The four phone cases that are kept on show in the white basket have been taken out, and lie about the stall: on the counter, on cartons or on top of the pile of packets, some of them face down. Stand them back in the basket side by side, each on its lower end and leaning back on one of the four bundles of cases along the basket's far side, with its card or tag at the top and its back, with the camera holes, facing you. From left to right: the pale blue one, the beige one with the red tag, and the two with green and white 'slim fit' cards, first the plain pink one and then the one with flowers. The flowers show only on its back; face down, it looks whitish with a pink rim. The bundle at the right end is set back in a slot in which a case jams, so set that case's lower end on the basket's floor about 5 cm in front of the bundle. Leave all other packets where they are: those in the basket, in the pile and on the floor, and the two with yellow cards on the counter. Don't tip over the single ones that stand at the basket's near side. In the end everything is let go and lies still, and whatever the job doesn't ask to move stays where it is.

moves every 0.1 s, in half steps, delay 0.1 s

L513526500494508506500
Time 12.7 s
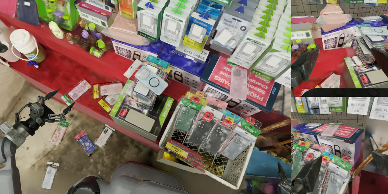C571 R640698256491527596600498510089e588690115 L424700320561524575578500437088e390705178

L524554498490516510500
L530566500488520511500
L529568498488520511500e471460531
L531566499488522511500e472460536
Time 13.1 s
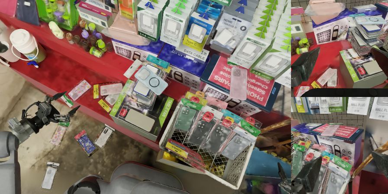C571 R640698256491527596600498510089e588690115 L430711320568534565569502427088e386701183

L530570497488522511500
L530566500490522510500
L530566500490524510500
L531564499490524510500
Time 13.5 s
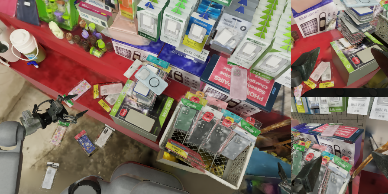C571 R640698256491527596600498510089e588690115 L437724320575544550555501417088e380695192

L531564499490524510500
L535564497490526510500
L536564499491526509500
L537562501491528509500
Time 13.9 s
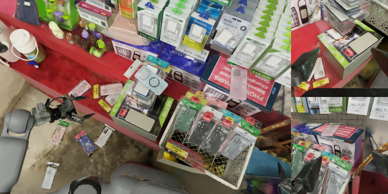C571 R640698256491527596600498510089e588690115 L443735320578551535541499409088e376692204

L538562500492528511500
L539558501494530510500
L540558499496532509500
L542556502497532511500
